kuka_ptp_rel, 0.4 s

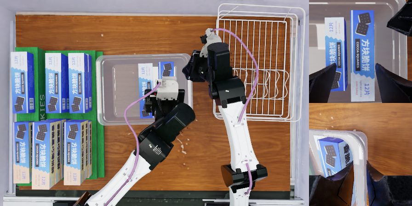R joints 14 149 148 -56 -17 22, 562 -110 109, 44 40 -81, 3 -90 -43, 17. L joints -43 133 126 -45 -31 -32, 468 -24 161, 74 1 -67, 2 -100 1, 68. Camera 452 8 971, -2 0 -100, 2 -100 0

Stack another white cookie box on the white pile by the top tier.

R: GRIP(0.0)
L: PTP_REL {A1 -0.37, A2 -0.68, A3 -3.59, A4 3.46, A5 -0.43, A6 0.23}
L: GRIP(68.0)
